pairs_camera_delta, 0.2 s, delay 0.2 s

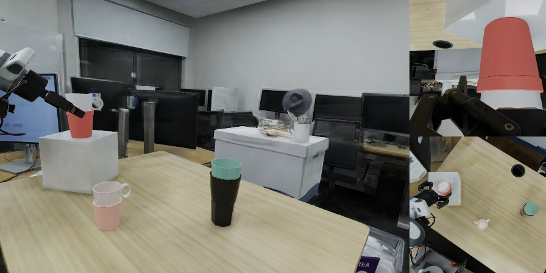R -379 -68 697, 61 48 63, -63 -19 75, 87. Camera 336, 5 -98 -21

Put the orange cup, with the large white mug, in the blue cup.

position x=-1 y=-5 z=+8 rotation rx=+0.3 ry=-0.4 rz=+0.6 grip=+1
